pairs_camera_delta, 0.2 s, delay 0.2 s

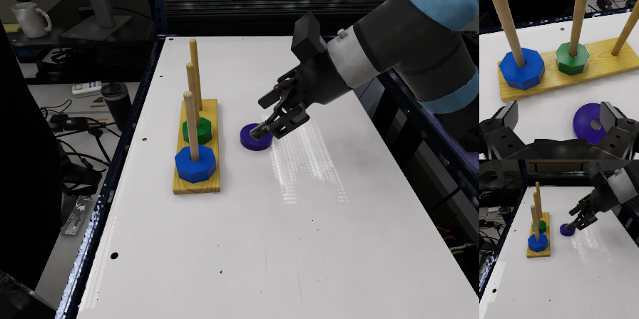R 36 -73 491, -69 38 61, 20 -71 67, 83. Camera 411, 0 -69 -72

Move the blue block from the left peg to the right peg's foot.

position x=-79 y=+54 z=-12 rotation rx=-0.5 ry=+10.3 rz=+10.2 grip=+1
